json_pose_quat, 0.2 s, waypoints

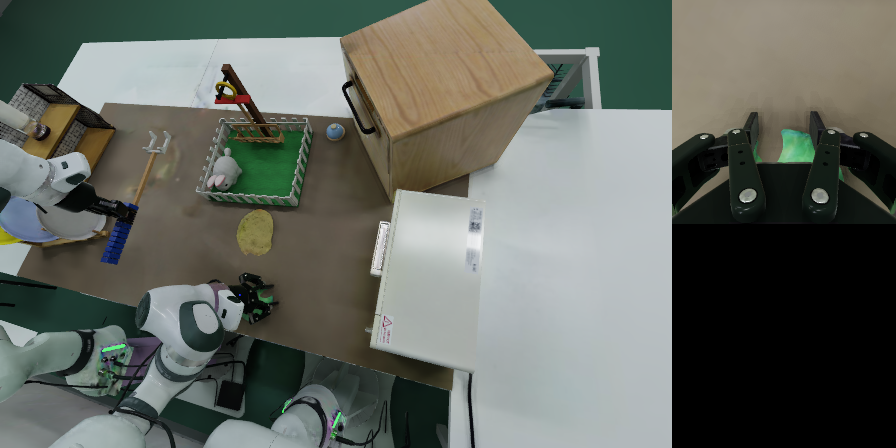R 295 -212 16, 24 -34 -91, -84 -54 -2, 50. L 413 175 225, -1 0 -100, 6 -100 0, 21. Camera 295 -561 810, 29 24 -93, 21 -96 -18
{"right": {"position": [0.295, -0.212, 0.016], "rotation": [0.095, 0.855, -0.472, 0.190], "gripper": 0.050}, "left": {"position": [0.413, 0.175, 0.225], "rotation": [0.002, -1.000, -0.028, 0.003], "gripper": 0.021}}

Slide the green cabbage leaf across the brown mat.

{"right": {"position": [0.284, -0.205, 0.013], "rotation": [0.109, 0.848, -0.484, 0.186]}, "left": {"rotation": [0.002, -1.000, -0.027, 0.003], "gripper": 0.000}}
